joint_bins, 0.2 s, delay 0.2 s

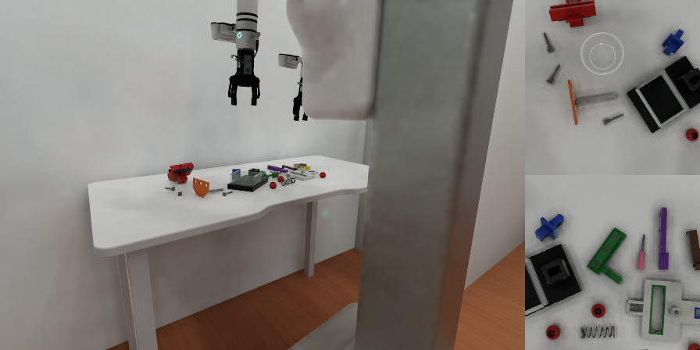R joints 58 81 -112 -108 71 105 63, 311 -151 240, 12 4 -99, 16 -99 -2, 46. L joints -96 -53 -26 -112 -108 69 97, 263 129 292, 8 0 -100, 0 -100 0, 62. Camera -428 576 273, 78 -58 -24, -60 -80 0

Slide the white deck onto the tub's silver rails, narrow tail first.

129 141 115 137 112 113 116 187 128 128 128 128 128 128 128 255
